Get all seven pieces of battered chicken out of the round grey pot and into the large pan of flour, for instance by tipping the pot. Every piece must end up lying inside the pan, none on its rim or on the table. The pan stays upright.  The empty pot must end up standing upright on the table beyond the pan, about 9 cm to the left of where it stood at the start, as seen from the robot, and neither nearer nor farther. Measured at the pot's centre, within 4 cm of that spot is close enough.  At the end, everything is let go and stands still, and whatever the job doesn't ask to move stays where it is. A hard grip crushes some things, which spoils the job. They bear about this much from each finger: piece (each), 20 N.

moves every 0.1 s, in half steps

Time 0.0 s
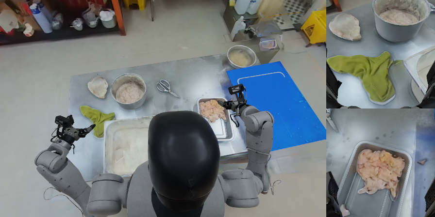C565 R585719372473555579595500532121e610733262 L391715336534526590594501465121e418737231

L511502507498500501500
L522504514496500501500
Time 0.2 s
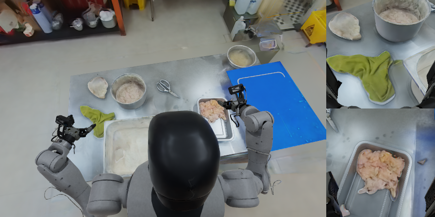C565 R585719372473555579595500532121e610733262 L392715337533527590594501465121e417737231

L550506534489504506500e479490495
L570508550482504510500e464484500
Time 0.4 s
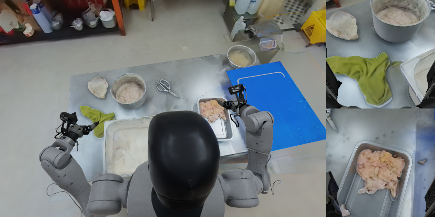C565 R585719372473555579595500532121e610733262 L395715340533530590594501465121e417736232

L596514562476508517487
L609516570474510517487
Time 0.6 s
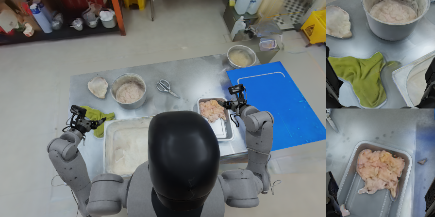C565 R585719372473555579595500532121e610733262 L406718348532543585593502464113e411734236

L615510574472510518478
L614510573471510519485e407444587
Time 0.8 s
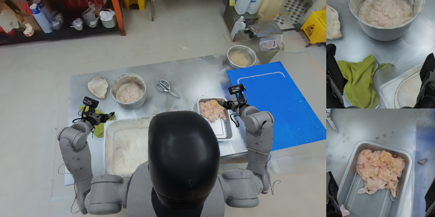C565 R585719372473555579595500532121e610733262 L414720354531551580593503462104e407733242

L615512574469512521477e400422609
L607524571466512524484
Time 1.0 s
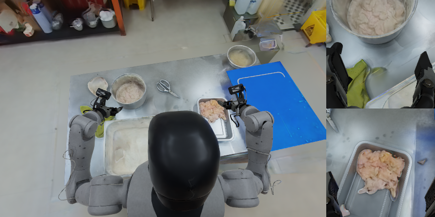C565 R585719372473555579595500532121e610733262 L428722363529565570591505458087e396724256

L603522570465510523478
L601520571465510523486e510434664
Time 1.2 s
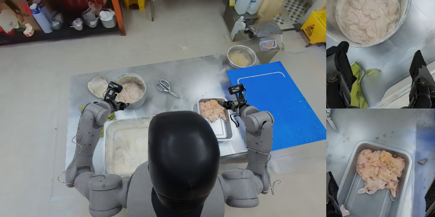C565 R585719372473555579595500532121e610733262 L438725370526576560589505455074e396718272

L593520565465510521484e506404650
L579524557465510523490
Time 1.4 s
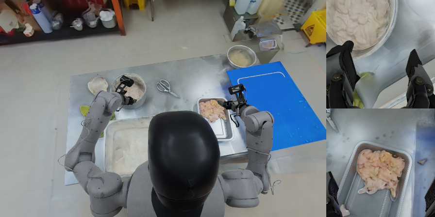C565 R585719372473555579595500532121e610733262 L448728376522585548587505451064e397709286

L559530549464508525493
L555534542464508523500e544382608
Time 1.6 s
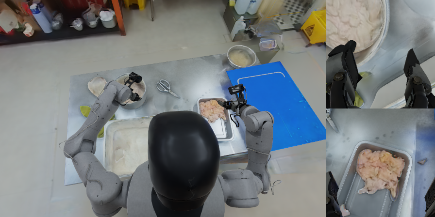C565 R585719372473555579595500532121e610733262 L454732380517592535585504448061e400699298

L535532532469506521500
L521528524473504520500
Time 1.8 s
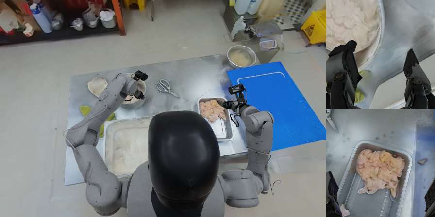C565 R585719372473555579595500532121e610733262 L458735383511596525584504446060e405690306

L511522513482502515500e542444541
L504512511491502510500
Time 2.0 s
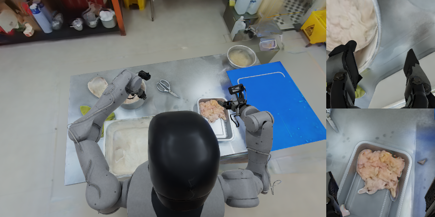C565 R585719372473555579595500532121e610733262 L459737384507598519583505445060e409685309

L498504505495500504500
hold
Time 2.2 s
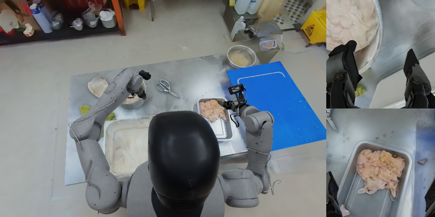C565 R585719372473555579595500532121e610733262 L459738384506598518583505444060e410684310

hold
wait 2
L501506504
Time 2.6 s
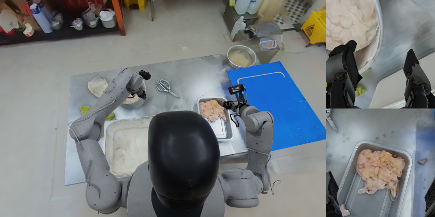C565 R585719372473555579595500532121e610733262 L459737385506598517583504445060e411684310

L502514506
L501536510
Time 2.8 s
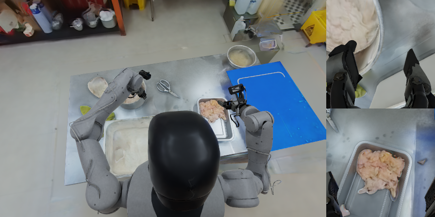C565 R585719372473555579595500532121e610733262 L459739386507598518583505445060e411684311

L501554510e506496504
L501572510e511498507
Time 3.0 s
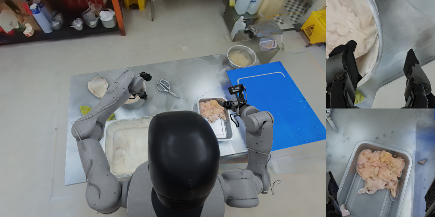C565 R585719372473555579595500532121e610733262 L460745387507598518583504445060e412685311

L497576516
L500572513501500502477
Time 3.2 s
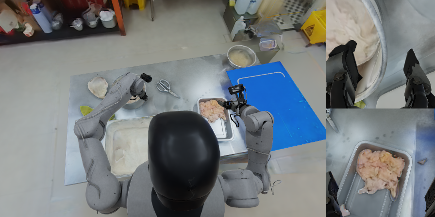C565 R585719372473555579595500532121e610733262 L460752389507598518583505445056e414686312

L501568508499500503477
L501546504498500501483
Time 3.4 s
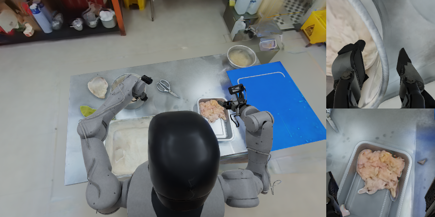C565 R585719372473555579595500532121e610733262 L460758390506598518583505445039e416688312

L501530502498500501494
L500514500500500500462
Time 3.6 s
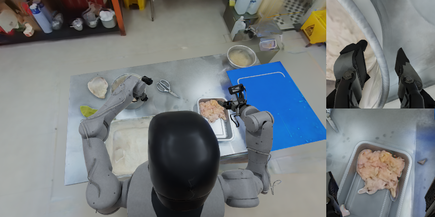C565 R585719372473555579595500532121e610733262 L460760390506598518583505445029e417689312

L500508500500500500464e499492503
L499504498500500500477e498490501
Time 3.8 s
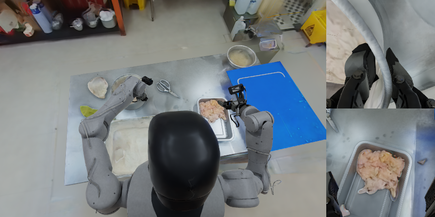C565 R585719372473555579595500532121e610733262 L460760390506598518583505445007e417688313

L497502499500500500493
L497502499500500500493
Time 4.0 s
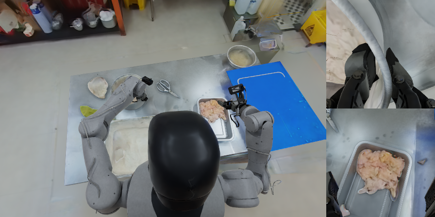C565 R585719372473555579595500532121e610733262 L460760390506598518583505445007e417688313

L497502499500500500493
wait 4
L498492501
L498484501
L500458500
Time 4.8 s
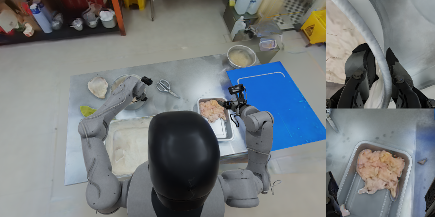C565 R585719372473555579595500532121e610733262 L459759389506598517583505445007e416687312

L503436503
L505408509
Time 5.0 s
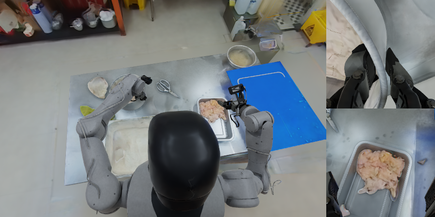C565 R585719372473555579595500532121e610733262 L459754388506599516583504445009e415685313

L508388510e491438505
L505378513506500498491e494430506
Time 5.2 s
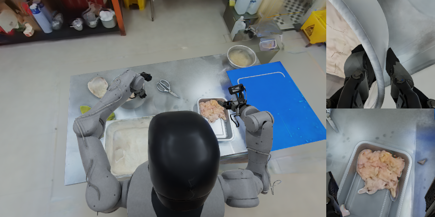C565 R585719372473555579595500532121e610733262 L460744388507599515583503445009e414679313

L501380515505502502491
L501410510504500501491
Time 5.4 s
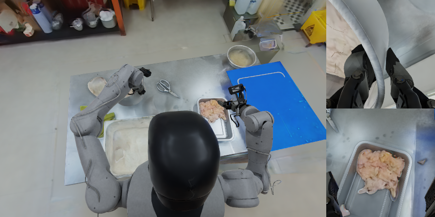C565 R585719372473555579595500532121e610733262 L459735389505599516583504445009e414674313

L508436510
L506464506e500470500
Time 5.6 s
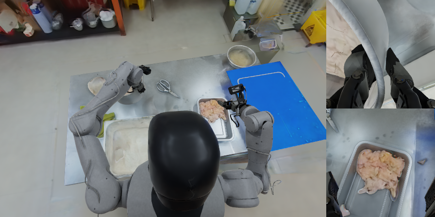C565 R585719372473555579595500532121e610733262 L460731389506599516583504445009e414672313

L505478507e502476499
L501484508
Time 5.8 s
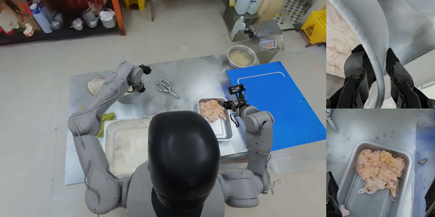C565 R585719372473555579595500532121e610733262 L460730389506598516583504445009e414671313

L502484506
L503484508
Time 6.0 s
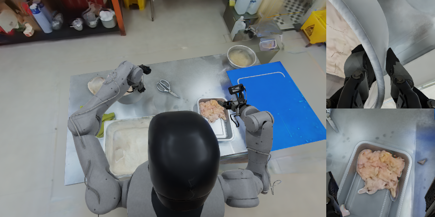C565 R585719372473555579595500532121e610733262 L460730389506598516583504445009e414670313

L503484508
L504490505
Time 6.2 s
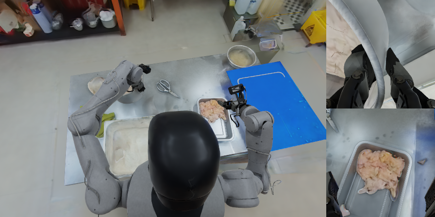C565 R585719372473555579595500532121e610733262 L459729389506598517583504445009e414670313

L503494503
L503496501
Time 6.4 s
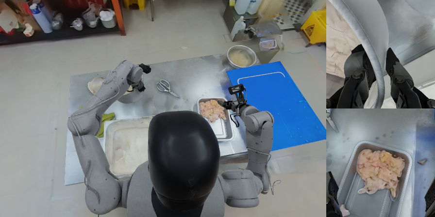C565 R585719372473555579595500532121e610733262 L460729389506598517583504445009e414670313

hold
hold
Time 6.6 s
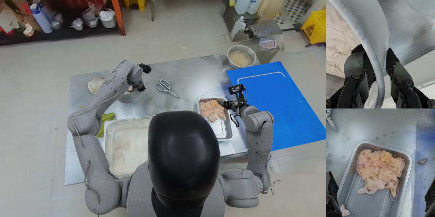C565 R585719372473555579595500532121e610733262 L460728390506598517583505445009e414670313

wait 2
L500486500
L499472498
